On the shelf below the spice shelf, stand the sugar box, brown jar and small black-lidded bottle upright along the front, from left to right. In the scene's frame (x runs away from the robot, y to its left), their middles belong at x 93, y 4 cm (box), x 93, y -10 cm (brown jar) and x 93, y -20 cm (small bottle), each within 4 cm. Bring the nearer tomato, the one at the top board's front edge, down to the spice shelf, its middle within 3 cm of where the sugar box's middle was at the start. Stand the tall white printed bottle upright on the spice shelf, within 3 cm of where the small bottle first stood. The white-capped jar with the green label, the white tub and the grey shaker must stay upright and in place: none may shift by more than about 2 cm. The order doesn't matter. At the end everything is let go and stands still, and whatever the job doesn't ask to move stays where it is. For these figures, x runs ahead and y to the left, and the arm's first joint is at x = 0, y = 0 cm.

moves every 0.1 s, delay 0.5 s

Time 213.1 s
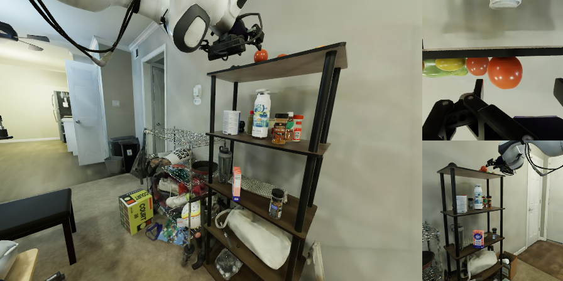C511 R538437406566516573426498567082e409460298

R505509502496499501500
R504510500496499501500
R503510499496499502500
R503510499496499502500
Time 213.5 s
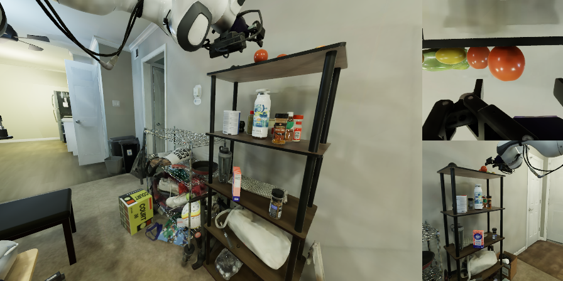C511 R540435408568515572427498569082e410462300

R503510499496499502500
R503510499496499502500
R503511499496499502500
R504511499496499502500
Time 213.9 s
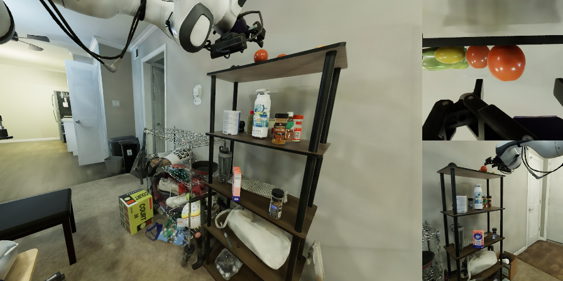C511 R541434409568514572427498569082e411463301

R503509498496500501500
R503508499497500501500
R502507499497499501500
R502507499497499501500
R502507499497499501500
R502507499497499501500
R502507499497499501500
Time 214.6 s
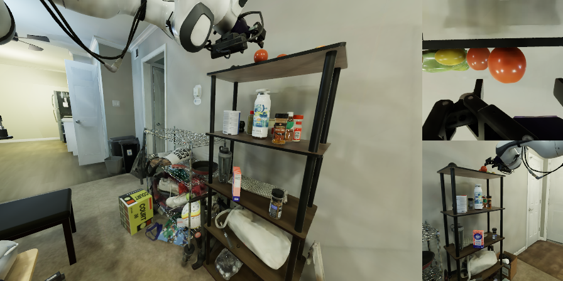C511 R541435409568516572427499569082e411463301

R502507499497499501500
R502505498
R502503498
R501502498
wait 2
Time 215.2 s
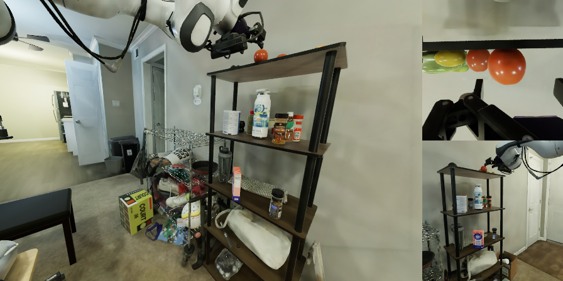C511 R541436409567517572427499568082e411463301

hold
R508501506
R516502512
R522502517
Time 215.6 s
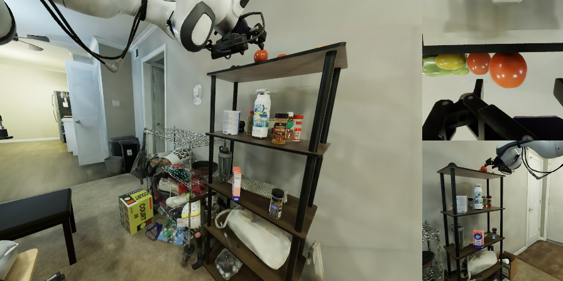C511 R541437409567518572427499568082e412463301

R526502520
R526501521
R524499521
R521497520
R518496519
R516496517
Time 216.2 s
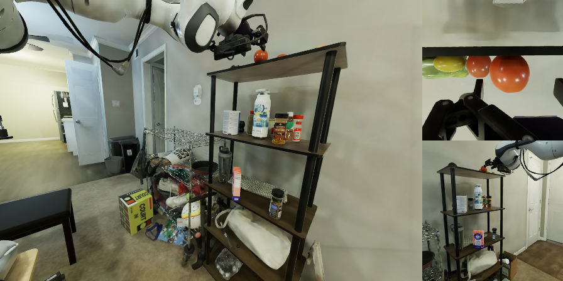C511 R545438412566520572426500567082e416466305

R515496515
R513496513
R511496510
R507496507502501499482
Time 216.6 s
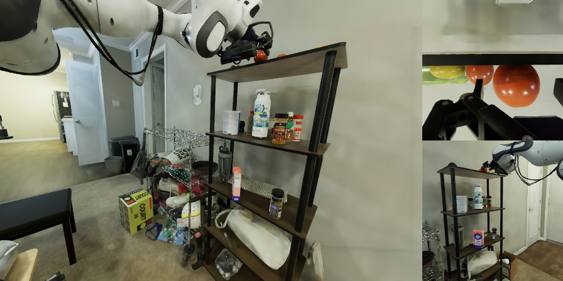C511 R551440417566520572426500568082e422473310

R504495505502501499482
R502495503502501499484
R501495502502501500495
R501496500
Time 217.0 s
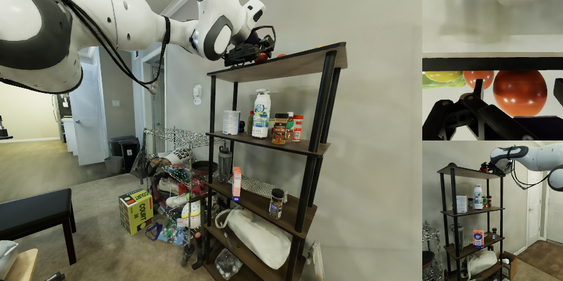C511 R554440421566520572426500568082e428480314

R501496500
R501497499
R501497499
R501498499
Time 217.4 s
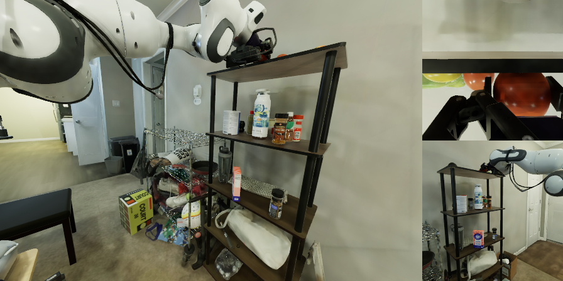C511 R555440422567519572427501568064e430483316

R501498499
R501498500
R501498500501500501460
R500498500501500501460
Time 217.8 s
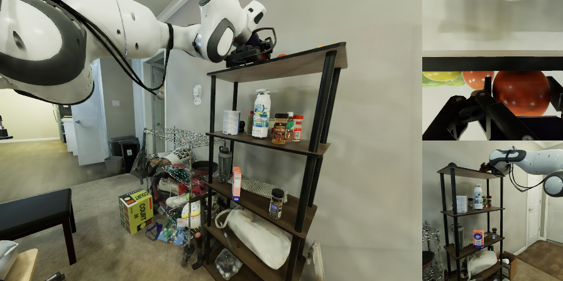C511 R555440422567518572427501568064e431484316

R501498499501500500460
R501498500501501500460
R501498500501501500460
R501498500501501500460
R500498499
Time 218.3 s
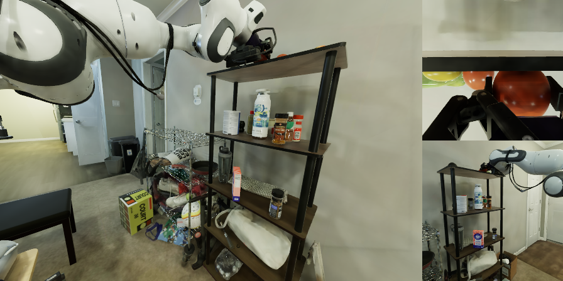C511 R555439422567519572427501568053e431484316

R500498499
R500498499
R500498499
R498489498
